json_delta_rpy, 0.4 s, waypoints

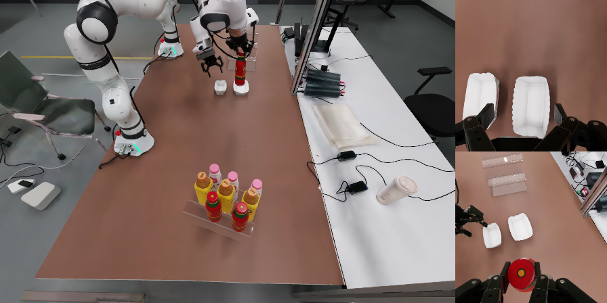R 569 -235 411, 16 52 -84, 96 -29 0, 36. L 411 3 132, 35 -32 -88, -93 -7 -35, 81. Camera 534 -1246 930, -2 59 -80, 100 4 0

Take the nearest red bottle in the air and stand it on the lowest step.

{"right": {"position": {"x": -25.3, "y": 64.5, "z": -44.9}, "rotation": {"roll": -0.2, "pitch": 0.0, "yaw": 6.5}, "grip": 0.00}, "left": {"position": {"x": 44.7, "y": 8.8, "z": 45.3}, "rotation": {"roll": -10.8, "pitch": 7.8, "yaw": -3.7}, "grip": 0.96}}
